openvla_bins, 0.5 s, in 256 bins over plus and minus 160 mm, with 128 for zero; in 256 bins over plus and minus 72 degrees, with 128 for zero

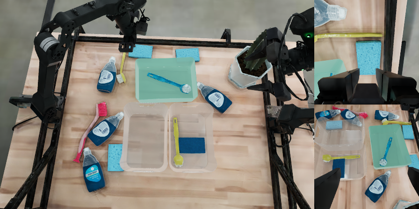R 252 -85 629, -68 18 71, 5 -95 30, 79. L -97 -261 976, 19 33 92, 13 -94 31, 29. Camera 939, 0 -30 -95

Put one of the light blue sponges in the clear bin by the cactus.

128 128 128 128 128 128 254 129 130 137 128 128 128 91
